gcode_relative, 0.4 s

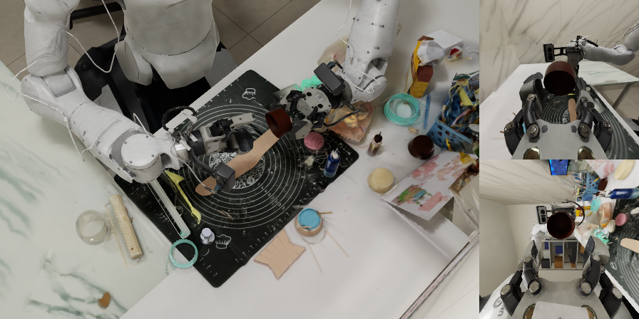R 380 24 272, 17 99 0, 0 0 -100, 91. L 393 93 268, 15 -97 18, -99 -16 0, 58. Camera 952 -301 1424, -40 21 -89, 46 89 0

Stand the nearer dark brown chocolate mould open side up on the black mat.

T1 G91 G1 X5.1 Y24.8 Z-1.2 A0.0 B0.0 C0.0 S89.8
T2 G91 G1 X0.3 Y-0.1 Z0.1 A0.0 B0.0 C0.0 S16.9
